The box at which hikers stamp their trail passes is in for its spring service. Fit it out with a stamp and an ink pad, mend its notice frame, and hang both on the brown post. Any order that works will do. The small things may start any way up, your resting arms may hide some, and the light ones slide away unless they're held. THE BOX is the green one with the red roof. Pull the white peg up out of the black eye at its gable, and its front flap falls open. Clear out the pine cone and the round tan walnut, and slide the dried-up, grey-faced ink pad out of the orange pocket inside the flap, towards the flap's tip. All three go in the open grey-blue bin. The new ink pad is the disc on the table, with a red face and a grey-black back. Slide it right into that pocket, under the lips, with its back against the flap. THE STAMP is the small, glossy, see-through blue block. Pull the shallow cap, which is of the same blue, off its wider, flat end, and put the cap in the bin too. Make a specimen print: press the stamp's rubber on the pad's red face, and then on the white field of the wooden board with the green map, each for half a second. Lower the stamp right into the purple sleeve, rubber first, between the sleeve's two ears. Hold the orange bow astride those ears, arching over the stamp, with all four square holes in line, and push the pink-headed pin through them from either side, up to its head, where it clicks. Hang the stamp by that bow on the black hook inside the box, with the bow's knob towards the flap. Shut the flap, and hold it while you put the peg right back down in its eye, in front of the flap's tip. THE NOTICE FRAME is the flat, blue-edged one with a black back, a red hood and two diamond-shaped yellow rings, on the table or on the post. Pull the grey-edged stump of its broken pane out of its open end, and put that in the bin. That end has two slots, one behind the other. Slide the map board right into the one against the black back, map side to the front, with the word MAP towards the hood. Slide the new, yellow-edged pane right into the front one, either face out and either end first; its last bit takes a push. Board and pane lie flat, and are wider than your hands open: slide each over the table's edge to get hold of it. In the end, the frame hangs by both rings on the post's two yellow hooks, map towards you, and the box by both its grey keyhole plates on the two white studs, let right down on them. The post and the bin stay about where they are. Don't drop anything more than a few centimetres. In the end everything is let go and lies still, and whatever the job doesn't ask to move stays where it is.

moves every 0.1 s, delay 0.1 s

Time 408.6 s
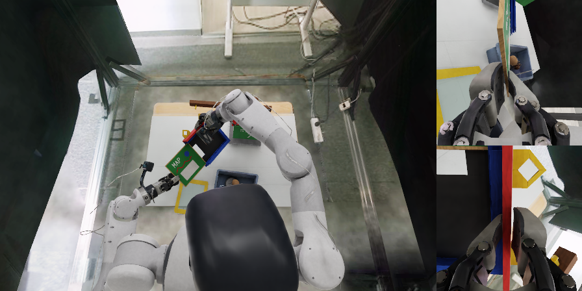C567 R476750378431572498438442552009e560691315 L458764326578528556550419471003e409736214

L504501506
L505500506
L504500505
L504500505
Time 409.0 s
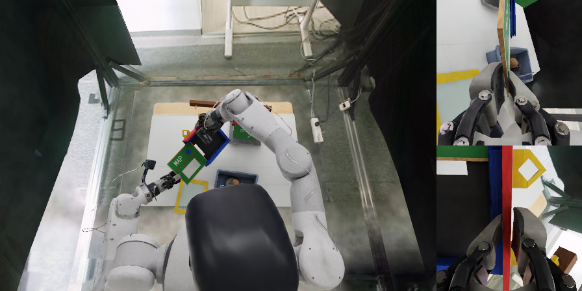C567 R476750378431572498438442552009e560691315 L459764329578528556550419471003e409738216

L504500506
L503500504
hold
hold
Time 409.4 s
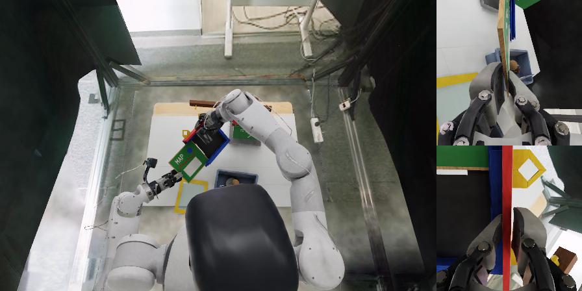C567 R476750378431572498438442552009e560691315 L461764330578528556550419471003e409739217

hold
L509502512
L517503524
L515501520
L515501520
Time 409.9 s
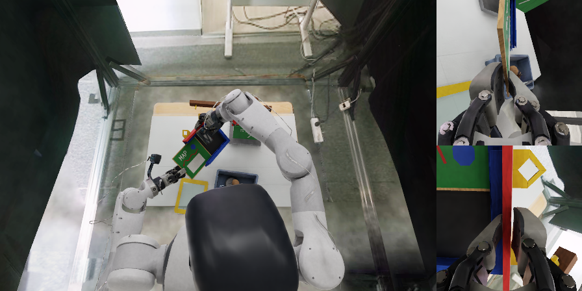C567 R476750378431572498438442552009e560691315 L465765336578528557550419471003e411742223

L519503525
L515501520
L514500519
L515502521
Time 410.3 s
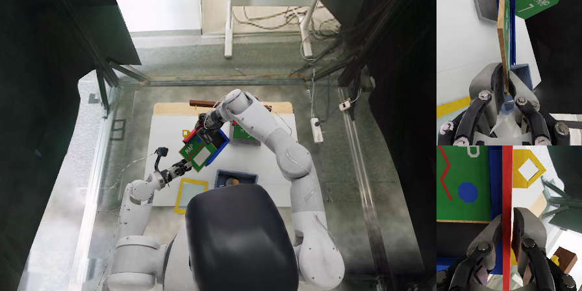C567 R476750378431572498438442552009e560691315 L470766343578528557550419471003e413745230

L515501520
L509500511
L507500509
L508501510
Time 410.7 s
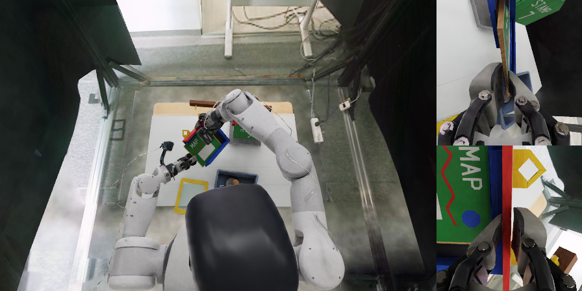C567 R476750378431572498438442552009e560691315 L476767350578528557550419471003e416747237

L508500510
L506500508
L504500506
L504500505
